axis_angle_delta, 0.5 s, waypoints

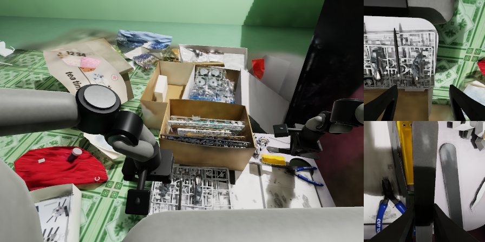R 433 -352 62, 2 6 -100, 97 -24 1, 20. L 275 134 183, 0 1 -100, 8 100 1, 60. Base. Camera 66 61 615, 69 -1 -72, -2 -100 -1

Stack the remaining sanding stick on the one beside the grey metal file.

right position: 4.6 -3.5 -1.8; rotation: 0.01 -0.01 1.00 13.0; gripper: 1.2
left rotation: 0.59 -0.67 -0.44 0.2
base: 0.0 0.0 0.0
